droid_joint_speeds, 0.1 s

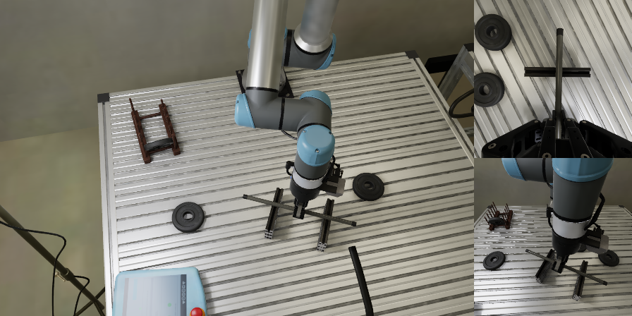R joints 71 -76 113 -127 -89 99, 533 -45 88, 0 0 -100, 88 -48 0, 11. Camera 997 -316 1126, -53 12 -84, 22 98 0

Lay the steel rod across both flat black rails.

[0.00, 0.02, 0.02, -0.04, 0.00, 0.00, 1.00]
